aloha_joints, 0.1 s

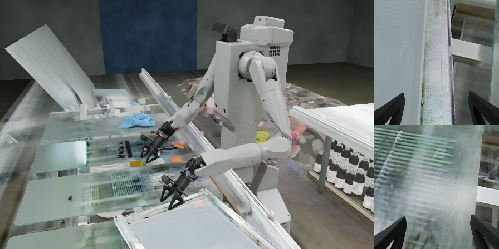R joints -26 -16 54 91 -65 -34 -55, 617 56 72, 70 11 -71, 15 -99 0, 72. L joints -1 36 -5 -89 48 39 -17, 619 463 31, 70 11 -71, 17 -98 1, 71. Camera 977 1693 880, -33 -88 -34, -94 35 0
[-0.010, 0.627, -0.079, -1.546, 0.842, 0.682, -0.294, 0.79, -0.451, -0.285, 0.947, 1.583, -1.140, -0.593, -0.954, 0.80]

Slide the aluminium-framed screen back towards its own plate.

[-0.009, 0.628, -0.089, -1.529, 0.835, 0.667, -0.287, 0.77, -0.451, -0.285, 0.947, 1.583, -1.140, -0.593, -0.954, 0.81]
